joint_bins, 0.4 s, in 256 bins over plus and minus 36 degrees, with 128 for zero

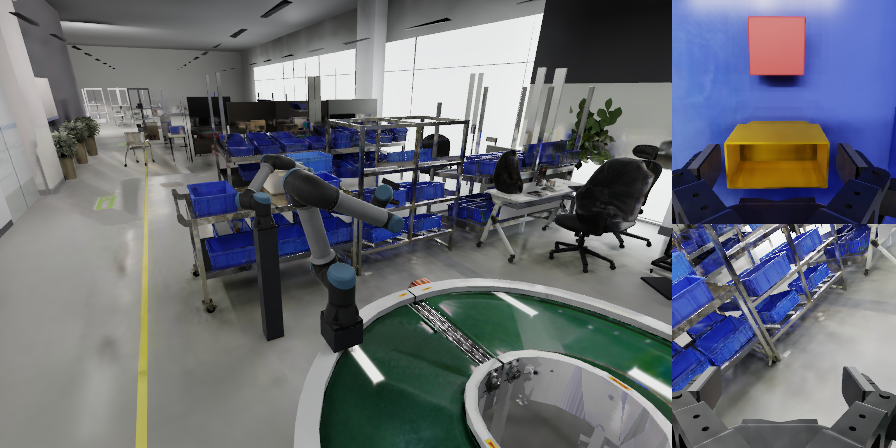R joints -178 -105 132 -172 -45 -4, 429 -279 540, 56 73 -40, 65 -68 -34, 84. L joints -138 -31 53 -113 -90 41, 531 1250 148, 0 1 -100, 0 -100 -1, 81. Camera -584 -1697 1084, 42 83 -37, 89 -45 0

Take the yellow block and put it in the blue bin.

128 128 128 128 128 128 254 128 114 109 161 128 128 244
